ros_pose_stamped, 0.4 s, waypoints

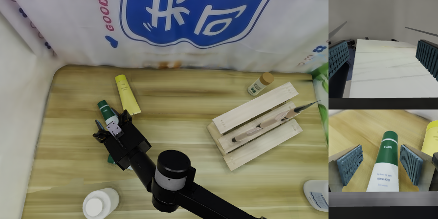R 624 106 46, 68 45 -57, 57 -82 4, 53. L 296 500 473, 27 2 -96, 96 0 27, 84. Camera 427 -28 665, 32 -8 -94, -11 -99 5
right_pose: {position: {x: 0.6242, y: 0.1059, z: 0.0458}, orientation: {x: -0.843, y: -0.275, z: -0.446, w: 0.122}}
right_gripper: {position: 0.0528}
left_pose: {position: {x: 0.2957, y: 0.5001, z: 0.4735}, orientation: {x: 0.699, y: 0.702, z: 0.103, w: 0.089}}
left_gripper: {position: 0.0844}

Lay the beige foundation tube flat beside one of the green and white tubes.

right_pose: {position: {x: 0.5863, y: 0.0394, z: 0.1319}, orientation: {x: -0.789, y: -0.486, z: -0.375, w: -0.029}}
right_gripper: {position: 0.0546}
left_pose: {position: {x: 0.2956, y: 0.5001, z: 0.4732}, orientation: {x: 0.699, y: 0.702, z: 0.103, w: 0.089}}
